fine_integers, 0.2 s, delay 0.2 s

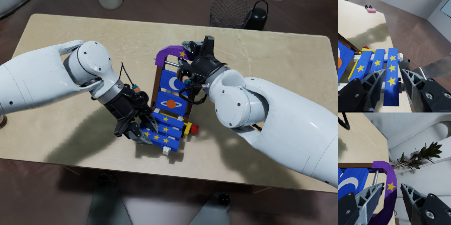R 589 -35 223, 72 58 -39, 54 -10 84, 37. L 385 19 109, -37 -65 -66, -92 17 35, 34. Camera 181 -62 745, 41 7 -91, 17 -99 0
58923,-3479,22321,14876,19147,15676,3745,38481,1926,10917,16083,-16636,2961,3446

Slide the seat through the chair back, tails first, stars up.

58265,-4091,22662,14907,19140,15652,3840,38537,2505,11468,16036,-16648,2900,3401
